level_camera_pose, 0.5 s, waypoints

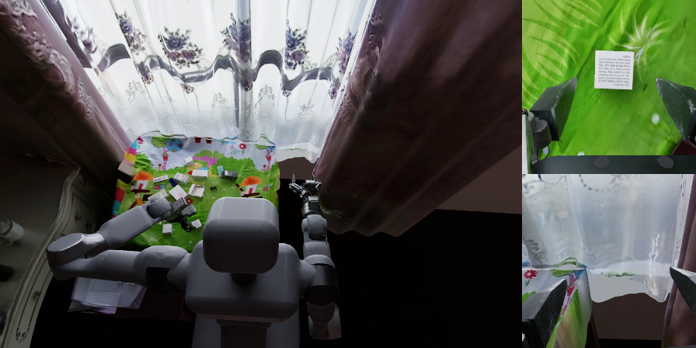R 228 1233 707, -6 25 97, 100 -2 7, 88. L -302 1407 526, 30 94 17, 48 0 -88, 70. Camera 1621, 2 87 50, 100 -2 0
R557808427494525597600498507088 L425852381530594517548500412070

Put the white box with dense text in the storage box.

L427854383530594517548500412069
